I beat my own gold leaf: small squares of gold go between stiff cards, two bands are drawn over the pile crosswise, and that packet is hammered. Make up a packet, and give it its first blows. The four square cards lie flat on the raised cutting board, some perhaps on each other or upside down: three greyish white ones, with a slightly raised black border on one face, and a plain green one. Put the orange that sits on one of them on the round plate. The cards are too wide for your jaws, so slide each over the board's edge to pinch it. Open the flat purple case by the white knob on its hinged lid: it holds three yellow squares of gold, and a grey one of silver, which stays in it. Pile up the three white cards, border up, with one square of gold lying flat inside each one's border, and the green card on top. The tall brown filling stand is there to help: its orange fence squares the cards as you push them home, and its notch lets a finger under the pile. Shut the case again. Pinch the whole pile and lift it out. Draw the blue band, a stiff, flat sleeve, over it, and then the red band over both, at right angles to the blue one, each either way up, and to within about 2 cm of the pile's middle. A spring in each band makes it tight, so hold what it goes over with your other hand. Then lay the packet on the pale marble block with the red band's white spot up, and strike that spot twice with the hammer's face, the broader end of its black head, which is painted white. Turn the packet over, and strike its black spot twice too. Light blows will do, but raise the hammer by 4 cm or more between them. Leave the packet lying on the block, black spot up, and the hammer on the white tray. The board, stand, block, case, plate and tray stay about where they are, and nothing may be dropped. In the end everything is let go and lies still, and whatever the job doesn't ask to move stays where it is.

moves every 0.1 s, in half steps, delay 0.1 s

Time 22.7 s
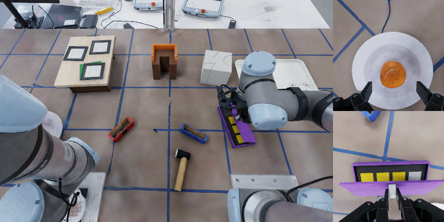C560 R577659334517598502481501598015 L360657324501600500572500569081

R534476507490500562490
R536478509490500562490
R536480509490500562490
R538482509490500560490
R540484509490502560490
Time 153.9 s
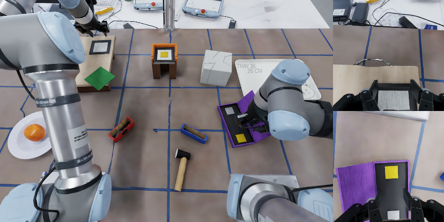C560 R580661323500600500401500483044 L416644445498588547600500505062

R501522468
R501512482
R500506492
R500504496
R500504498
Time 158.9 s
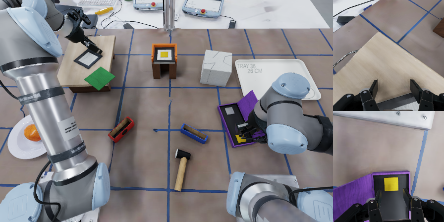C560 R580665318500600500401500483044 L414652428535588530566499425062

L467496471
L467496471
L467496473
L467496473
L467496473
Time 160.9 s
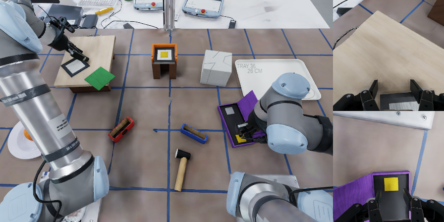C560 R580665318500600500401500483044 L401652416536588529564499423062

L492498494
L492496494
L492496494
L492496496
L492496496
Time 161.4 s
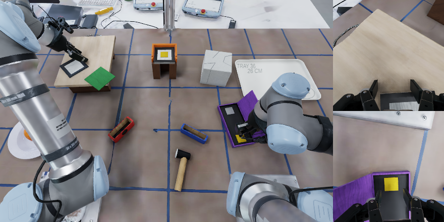C560 R580665318500600500401500483044 L399653415536588529564499423062

L492498496500498500500
L492498496
L492498494
L492496494
L492496494
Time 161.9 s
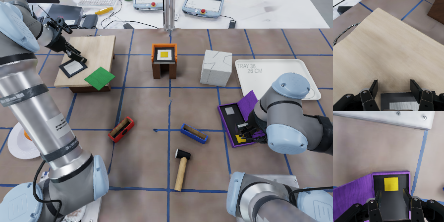C560 R580665318500600500401500483044 L398653415536589529564499423062

L494496496
L496496498
L496498498
hold
hold
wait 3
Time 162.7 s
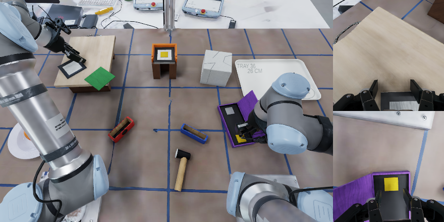C560 R580665318500600500401500483044 L397652414536589529564499424062

hold
L502500498
L504500496
L508500490
L510500486
L515500480500498500500
L519500477
L519500477
L519500475
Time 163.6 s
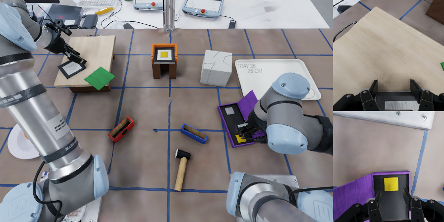C560 R580665318500600500401500483044 L399652412536588530565499424062

L511500478
L505500482
L500500486500502500500
L498500490
L492500490500506500500
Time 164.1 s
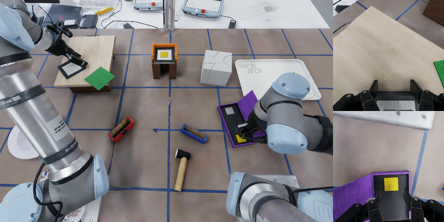C560 R580665318500600500401500483044 L400652409536588530565499424062

L490500488500508500500
L485500481500510500500
L481502477500512500500
L479502473500514500500
L477500473500516500500
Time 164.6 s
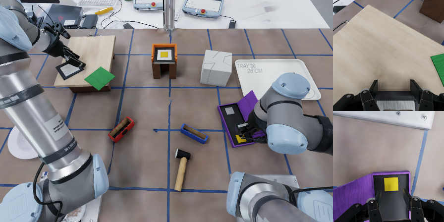C560 R580665318500600500401500483044 L399652406537588528562499421062

L477500475500514500500
L479500477500514500500
L483500481500510500500
L486502486500508500500
L492498490
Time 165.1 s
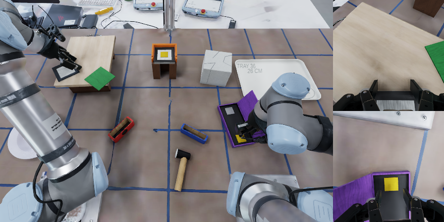C560 R580665318500600500401500483044 L395652403539588526556500417062

L496492494
L498482498
L500474500
L496466498
L492462498
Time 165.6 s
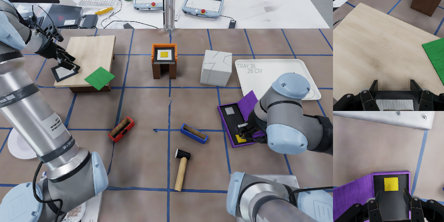C560 R580665318500600500401500483044 L395650402540588525554500416062

L490460494
L488460494
L488466494
L490474496
L492482498
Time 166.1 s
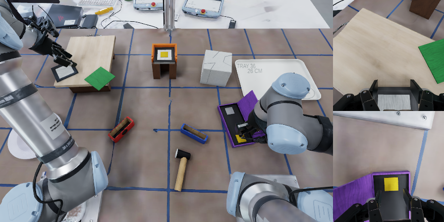C560 R580665318500600500401500483044 L394645401540588525554500416062

L496488498
L498494500
L498496500
hold
hold
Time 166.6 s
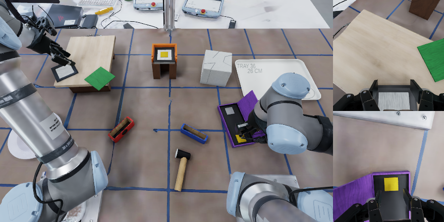C560 R580665318500600500401500483044 L393643401540588525554500416062

hold
L498502500498496500500
L496504500494490502500
L494508500492482504500
L492512500490474506500
L490514500488466508500
L486516500486458508500
L484518499486450510500
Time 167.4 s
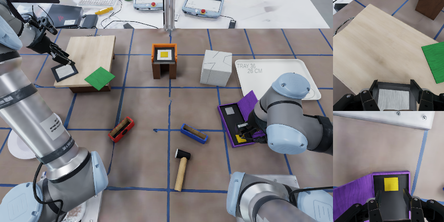C560 R580665318500600500401500483044 L391644401535590525563498422062

L480518499486442510500
L478518501486436512500
L474518503488430512500
L472516503490426512500
L470512505494422512500
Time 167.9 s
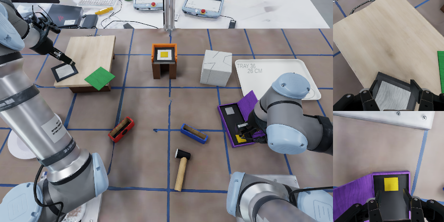C560 R580665318500600500401500483044 L388646401522594527583496445062

L468508505496418510500
L466504507500416510500
L466502507504416510500
L466498507508416508500
L466496507510418506500
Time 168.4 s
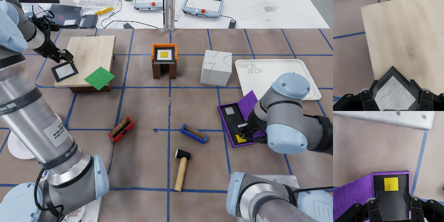C560 R580665318500600500401500483044 L383647402504595531599501484062

L468492507514420506500
L470490507516422505500
L472488507516426505500
L474486507518432503500
L476486505518440503500
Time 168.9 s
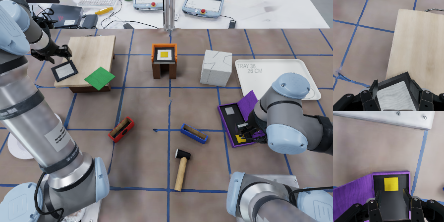C560 R580665318500600500401500483044 L378646403487593536597504525062

L480488505518446501500
L484488503516456501500
L488492504512464500500
L492494502510474500500
L496498500506484500500
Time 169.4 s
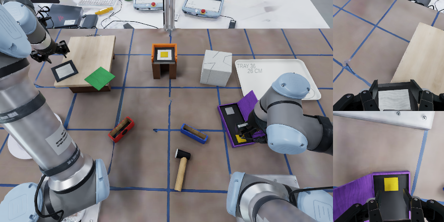C560 R580665318500600500401500483044 L375644404477589539587501550062

L498500500504490500500
hold
hold
hold
hold
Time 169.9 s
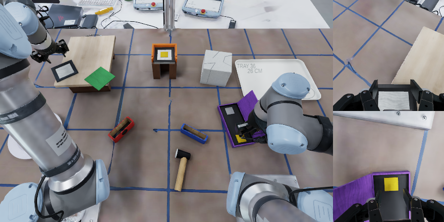C560 R580665318500600500401500483044 L374643405474588539584500555062

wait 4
L500502502
L498504502
L496512506
L494520510
L492528514
L489534518
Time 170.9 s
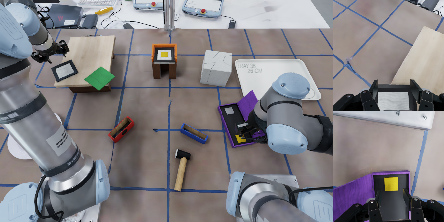C560 R580665318500600500401500483044 L374644405474588539584500555062

L487534518
L487536518
L487532516
L490530512
L494524508
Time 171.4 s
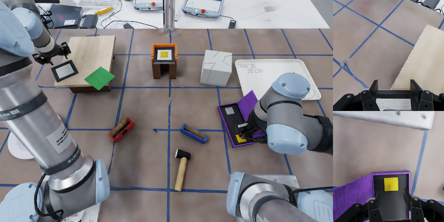C560 R580665318500600500401500483044 L373649407474588539584500555062

L496522506
L498516500
L500512496
L502510492
L504506490
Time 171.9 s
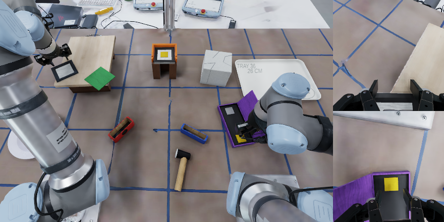C560 R580665318500600500401500483044 L373651408474588539584500555062

L504504492
L504500494
L504500492500504500500
L506500490500506500500
L510500486500510500500
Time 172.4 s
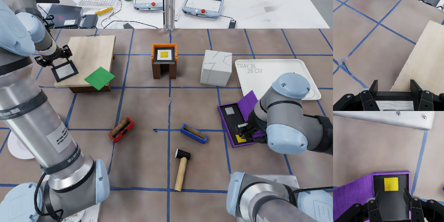C560 R580665318500600500401500483044 L373652407474588539584500555062

L513500484500512500500
L515500478500512500500
L517500473500510500500
L519500469500506500500
L519500465
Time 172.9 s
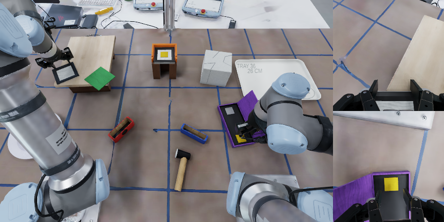C560 R580665318500600500401500483044 L376652404477588540587500550062

L519500465
L519500463
L519498463
L519498463
L519498463
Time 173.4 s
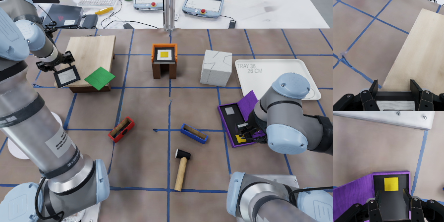C560 R580665318500600500401500483044 L379652398477588541587500549062

L521500463
L519500467
L517500471
L513500476
L511500480500502500500
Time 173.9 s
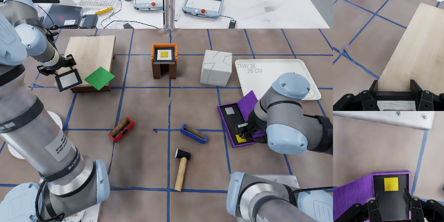C560 R580665318500600500401500483044 L382652393477588541587500549062

L508500486
L506500490
L504496494
L502492498
L500482500500502500474
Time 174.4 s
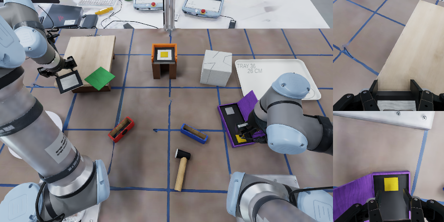C560 R580665318500600500401500483044 L383652391477588541587500548062

L500474500500502502474
L502470494500506508474
L506468488501508516490
L509470480501512522484
L513474472501514526500
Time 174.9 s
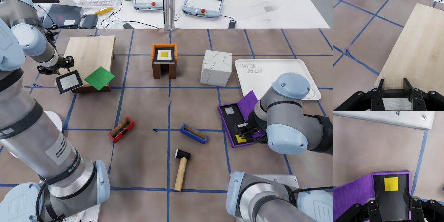C560 R580665318500600500401500483044 L383648390476588541588502547037

L515476470501516530500
L515476468501516530500
L515478466501516532500
L515480466501516534500
L517482465501518534500
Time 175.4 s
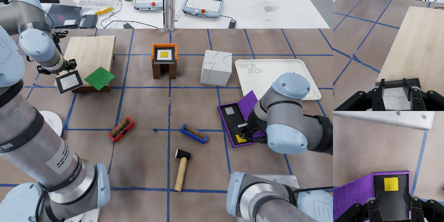C560 R580665318500600500401500483044 L385645385466583544590516540036

L517484465501518536500
L517486465501520536500
L517488463501520538500
L517490463503520540500
L517492463503520540500
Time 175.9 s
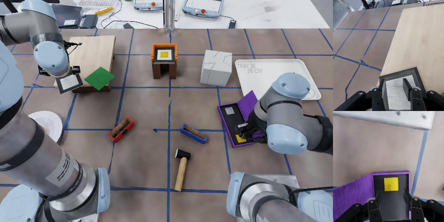C560 R580665318500600500401500483044 L388643380456575549589532531036

L515494470501516530500
L513496472501514530500
L513496474501514528500
L513496476501514526500
L513496476501514526500
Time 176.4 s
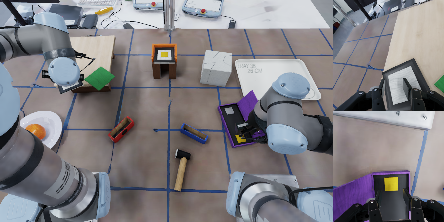C560 R580665318500600500401500483044 L390642375448567553585547524036

L511496478501514526500
L511498478501512524500
L509498482501510520500
L509498484501510520500
L509498484499508518500
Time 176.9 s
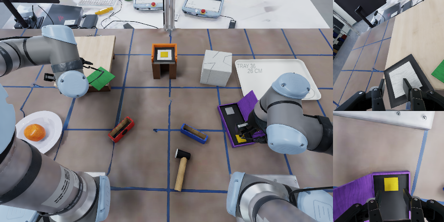C560 R580665318500600500401500483044 L392641372444559558580558518036

L508498486499508518500
L506498486499508516500
L506498486500508514500
L504498488500506512500
L504498490500506512500
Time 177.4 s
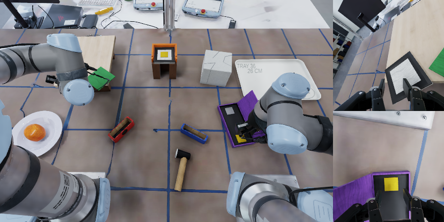C560 R580665318500600500401500483044 L393641370441554560575564515036

L504500492502506510500
L504500492502506510500
L504500492502504510500
L504500494500504508500
L504498494500504508500
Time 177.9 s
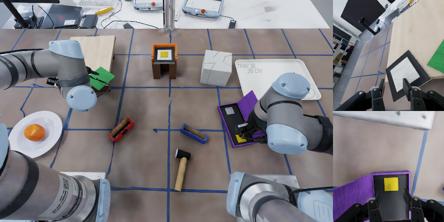C560 R580665318500600500401500483044 L394641368440551562572568513036

L504498494500504508500
L502498494500504508500
L502500494500504508500
L502500494500504506500
L502500494500504506500
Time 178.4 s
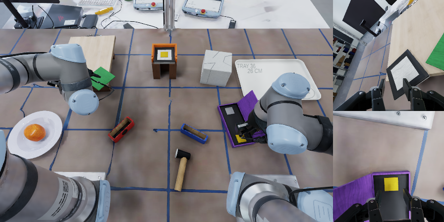C560 R580665318500600500401500483044 L395641367440548563569571512036

L502500494500504506500
L502500494500504508500
L502500496500504508500
L502500498500502506500
hold
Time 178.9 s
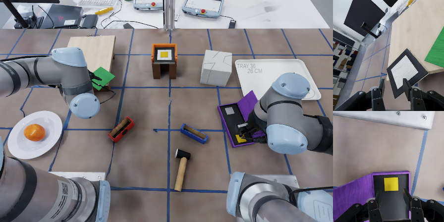C560 R580665318500600500401500483044 L395641366439546565567573510036

hold
hold
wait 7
L500500498500502504500
L502502498502504508500
L504506494501512522500
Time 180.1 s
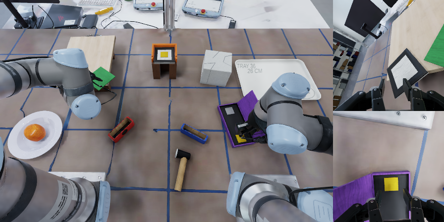C560 R580665318500600500401500483044 L395641366439545565566575510036

L508512490501516532500
L510516488503522544500
L512518486502526550500
L513520484502528554500
L513520482502528556500
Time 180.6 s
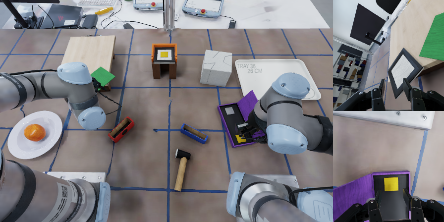C560 R580665318500600500401500483044 L396643365438534571553585505036

L513520484502528558500
L512522486502528558500
L508526490502528556500
L504530494502526554500
L500530500502524550500
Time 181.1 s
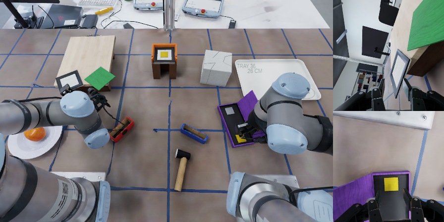C560 R580665318500600500401500483044 L398646364442516580527596500036

L498530504503522546500
L494526512503518538500
L491520516501516530500
L487514522501510520500
L485508526500506514500
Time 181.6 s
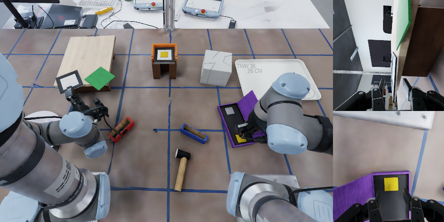C560 R580665318500600500401500483044 L397651365450503586505600500036

L483504525500504508500
L483502525
L485500524
L489500518
L494500512500500500464
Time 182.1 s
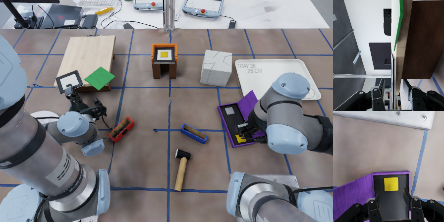C560 R580665318500600500401500483044 L395651369452501588500600500036

L496500506500500500464
L498500504500500500464
hold
L498500500500500500474
L500500500500500500488
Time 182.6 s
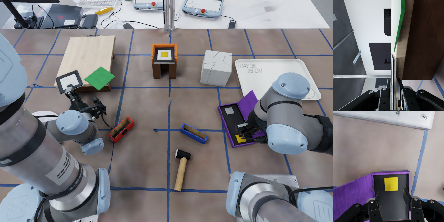C560 R580665318500600500401500483044 L395651370452500588500600500009

L500500500500500500494
L500500500500500500494
L500500500500500500494
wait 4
L500498500
L500494500
L500486498
L500478498
L500468500
L500462500
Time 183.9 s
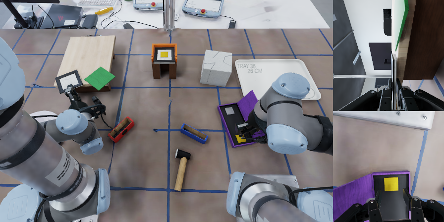C560 R580665318500600500401500483044 L395650370452501588500600499006

L502460498
L502458498
L502456496
L504456494
L504456494
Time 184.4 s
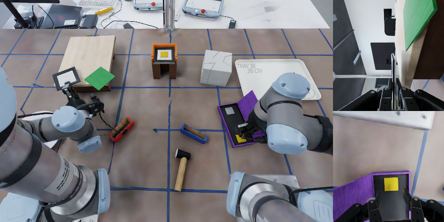C560 R580665318500600500401500483044 L395645370452501588500600499006

L504456494
L504458494
L504460494
L504466494
L504472496
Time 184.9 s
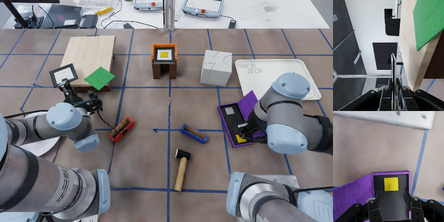C560 R580665318500600500401500483044 L395639369452501588500600499006

L502482498
L502488498
L500492500
L500494500
hold
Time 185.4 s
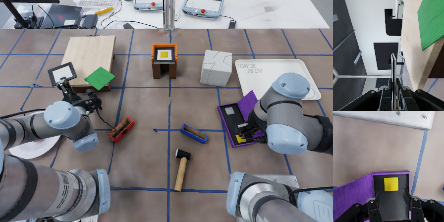C560 R580665318500600500401500483044 L395636368452501588500600499006

hold
hold
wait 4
L512502504
L542502515500506500494
L587502529500514500494
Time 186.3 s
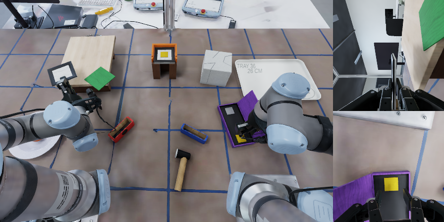C560 R580665318500600500401500483044 L396636369452500588500600500006

L639504538500524500494
L687506544500532500494
L719508537500536500494
L731510527500536500494
L718510513500534500494
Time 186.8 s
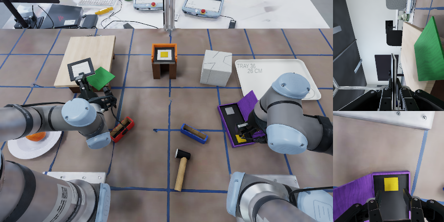C560 R580665318500600500401500483044 L417636374463500593500600500006

L676510504500526500494
L620508498500518500494
L572506496500510500494
L538504497
L520504499
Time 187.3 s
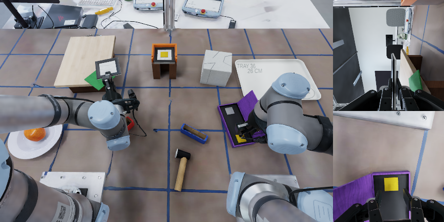C560 R580665318500600500401500483044 L440637375475500597501600500006

L510502498
L504502498
hold
hold
hold
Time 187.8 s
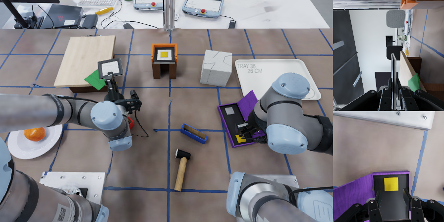C560 R580665318500600500401500483044 L442637375476500597501600500006

hold
L528502511500504500494
L603510537500516500494
L706522561500530500494
L804538566500544500494
L767536551500538500494
L701528530500528500494
L708536511500528500494
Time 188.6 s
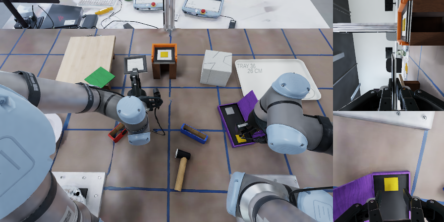C560 R580665318500600500401500483044 L471640383490500599500600500006

L684534500500524500494
L646528497500518500494
L602520495500512500494
L558510498500506500494
L528506499
